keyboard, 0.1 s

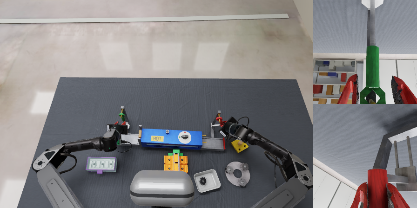R 352 1111 470, -14 83 54, -68 31 -66, 18. L -225 1063 458, 4 70 71, -100 -1 6, 29. Camera 1261, -2 88 48, 100 2 0

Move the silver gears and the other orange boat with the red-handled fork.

R> f1 x18
